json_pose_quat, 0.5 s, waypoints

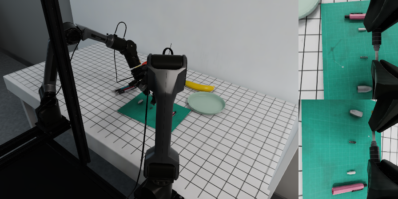R 340 -33 98, 35 42 -84, 91 6 41, 13. L 343 37 93, 0 -53 -85, -100 1 0, 3. Camera -351 -530 668, 64 51 -56, 63 -78 1
{"right": {"position": [0.340, -0.033, 0.098], "rotation": [0.003, -0.623, -0.728, -0.285], "gripper": 0.013}, "left": {"position": [0.343, 0.037, 0.093], "rotation": [0.197, 0.677, -0.682, 0.194], "gripper": 0.003}}

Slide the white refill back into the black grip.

{"right": {"position": [0.339, -0.030, 0.099], "rotation": [0.003, -0.621, -0.730, -0.286], "gripper": 0.000}, "left": {"position": [0.343, 0.028, 0.095], "rotation": [0.199, 0.677, -0.680, 0.199], "gripper": 0.000}}
